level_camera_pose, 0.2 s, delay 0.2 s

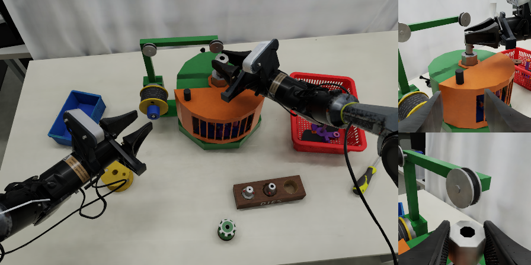R 42 492 477, -77 10 63, 63 -3 77, 28. L -127 487 311, 64 15 75, 76 -1 -65, 34. Camera 716, -2 86 51, 100 2 0
R510623369423510563563497577028 L468622328564515575576499435034

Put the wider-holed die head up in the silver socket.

R511625370424512564564498577017 L468622328564515575576499435035
